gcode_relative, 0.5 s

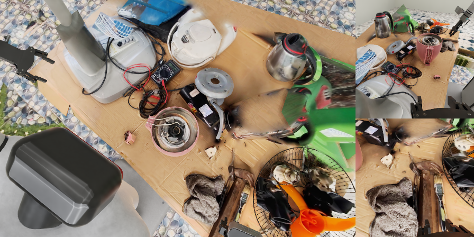R 143 -386 73, 39 10 -91, 22 -98 -1, 39. L 199 361 285, 24 -66 -71, -94 -34 0, 59. Camera 158 -155 960, 20 14 -97, 57 -83 0

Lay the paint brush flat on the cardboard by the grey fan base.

T1 G91 G1 X-3.9 Y-16.7 Z-5.0 A0.4 B-1.3 C-1.6 S38.0
T2 G91 G1 X0.0 Y0.0 Z0.0 A0.0 B0.0 C0.0 S59.3
